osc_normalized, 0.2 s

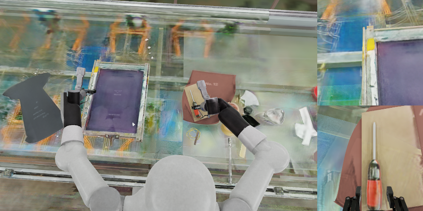R 591 -174 83, 43 11 -90, 25 -97 0, 46. L 665 522 83, 65 5 -76, -1 -100 -7, 63. Camera 23 53 1254, 43 1 -90, 6 -100 1

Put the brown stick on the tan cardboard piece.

[-0.036, 0.064, -0.006, 0.015, -0.077, -0.066, -0.37, 0.000, 0.000, 0.000, 0.000, 0.000, 0.000, -0.81]
